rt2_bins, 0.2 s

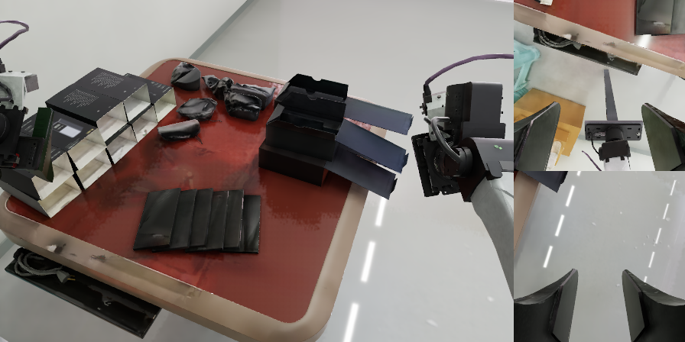R 339 -361 277, 72 -25 -65, 0 -93 36, 47. L 275 354 311, 47 -1 -88, -1 -100 0, 87. Camera -153 -63 772, 70 5 -71, 7 -100 0

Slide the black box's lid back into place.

0 116 125 146 149 144 120 117 128 128 128 128 128 128 0
